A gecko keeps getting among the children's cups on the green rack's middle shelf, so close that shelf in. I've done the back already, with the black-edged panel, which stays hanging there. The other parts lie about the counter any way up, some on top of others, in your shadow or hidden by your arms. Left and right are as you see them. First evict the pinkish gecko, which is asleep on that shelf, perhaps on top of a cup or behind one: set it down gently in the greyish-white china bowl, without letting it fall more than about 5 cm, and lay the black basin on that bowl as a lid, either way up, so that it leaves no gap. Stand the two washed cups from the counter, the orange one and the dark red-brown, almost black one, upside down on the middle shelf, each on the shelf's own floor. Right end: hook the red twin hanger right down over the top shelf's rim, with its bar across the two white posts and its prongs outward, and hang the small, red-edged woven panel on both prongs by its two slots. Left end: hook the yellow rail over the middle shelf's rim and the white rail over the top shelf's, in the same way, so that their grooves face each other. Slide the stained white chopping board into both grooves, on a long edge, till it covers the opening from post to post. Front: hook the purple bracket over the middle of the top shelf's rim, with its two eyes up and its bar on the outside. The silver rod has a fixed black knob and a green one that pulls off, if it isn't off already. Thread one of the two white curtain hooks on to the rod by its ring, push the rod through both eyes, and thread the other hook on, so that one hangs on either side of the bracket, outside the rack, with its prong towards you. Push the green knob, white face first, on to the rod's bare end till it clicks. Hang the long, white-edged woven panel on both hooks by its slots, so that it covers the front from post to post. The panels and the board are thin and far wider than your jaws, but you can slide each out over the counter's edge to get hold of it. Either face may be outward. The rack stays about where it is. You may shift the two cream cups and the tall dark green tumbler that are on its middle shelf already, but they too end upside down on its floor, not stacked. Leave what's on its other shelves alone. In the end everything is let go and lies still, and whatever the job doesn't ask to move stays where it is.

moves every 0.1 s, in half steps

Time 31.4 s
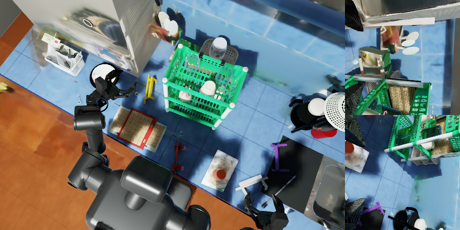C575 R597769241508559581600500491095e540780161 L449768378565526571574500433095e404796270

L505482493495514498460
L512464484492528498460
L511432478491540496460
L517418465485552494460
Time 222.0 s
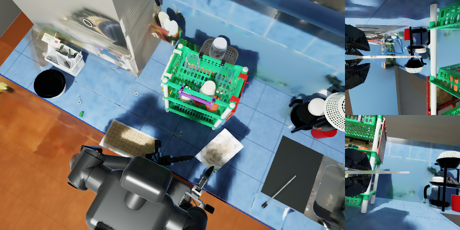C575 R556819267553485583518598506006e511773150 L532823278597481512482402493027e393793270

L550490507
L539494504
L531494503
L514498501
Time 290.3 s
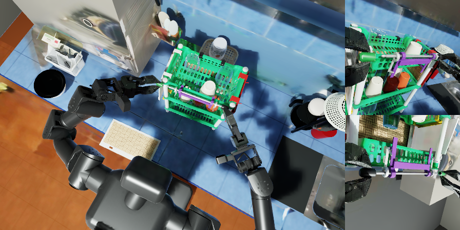C575 R555736324461483590490403478020e585748180 L486736350587541528478582446020e371763300

L513498495
L516498491
L514498492
L512498493
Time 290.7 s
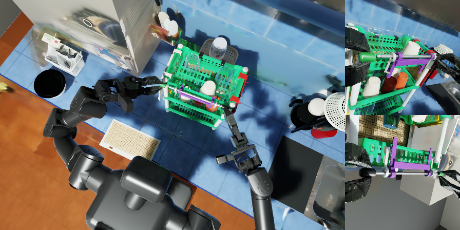C575 R555736324461483590490403478020e585748180 L488736349587541528478581446020e372762302

L511498494
L511498494
L511500496
L511500496
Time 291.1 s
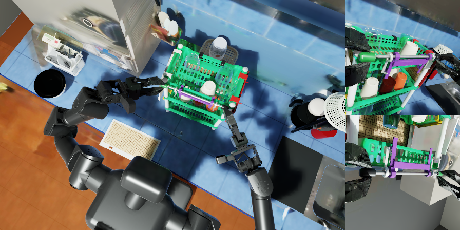C575 R555736324461483590490403478020e585748180 L490736348587541528479582446020e373761303

L511500494
L511500491
L511500491
L510500492
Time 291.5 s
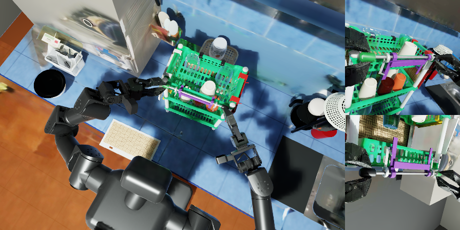C575 R555736324461483590490403478020e585748180 L492736348587541528479582446020e374761304

L510502492
L511502494
L509502495
L506500494
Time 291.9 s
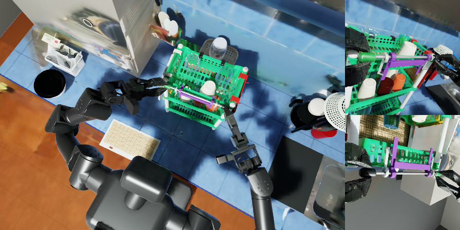C575 R556736324461483591490403478020e585748180 L494736348586541529479582446020e375760305

L503502494
L503502494
L503502494
L503502494
L503502494
L503502494
L502502495
L502502495
L502502495
L502502495
L502502495
L502502495
L502500495
L502500495
L503500496
L498502496500500500514
L496502497500500500514
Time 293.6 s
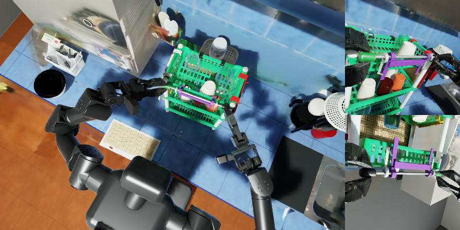C575 R556736324461483591490403478020e585748180 L494736347586541529479582446020e375760305

L497502499500500500512
L496498505500498500506
L482492501
L471486498
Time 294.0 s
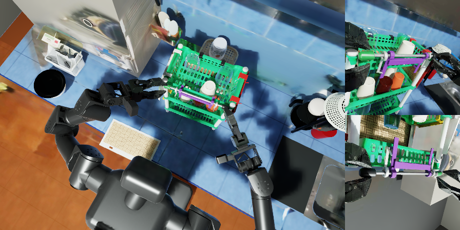C575 R556736324461483591490403478020e585748180 L492735346587541528478582446032e374761304

L459480495
L452478492
L452476492
L457478492
